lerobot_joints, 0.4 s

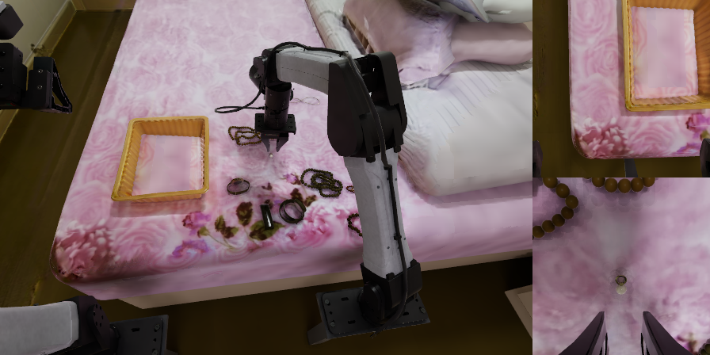R joints 18 133 112 -70 0 25, 420 -112 45, -3 -1 -100, -12 -99 2, 23. L joints 13 77 97 -84 7 11, 273 288 313, 46 -2 -89, -2 -100 2, 98. Camera -68 14 569, 59 -14 -80, -14 -99 7
{"right_j1.pos": 18.4, "right_j2.pos": 133.2, "right_j3.pos": 111.5, "right_j4.pos": -70.2, "right_j5.pos": 0.1, "right_j6.pos": 25.0, "right_grip.pos": 24, "left_j1.pos": 12.6, "left_j2.pos": 76.6, "left_j3.pos": 97.2, "left_j4.pos": -84.0, "left_j5.pos": 7.0, "left_j6.pos": 11.3, "left_grip.pos": 100}

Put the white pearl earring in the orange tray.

{"right_j1.pos": 18.4, "right_j2.pos": 133.6, "right_j3.pos": 106.9, "right_j4.pos": -63.9, "right_j5.pos": -0.2, "right_j6.pos": 24.9, "right_grip.pos": 23, "left_j1.pos": 12.6, "left_j2.pos": 76.6, "left_j3.pos": 97.2, "left_j4.pos": -84.0, "left_j5.pos": 7.0, "left_j6.pos": 11.3, "left_grip.pos": 100}
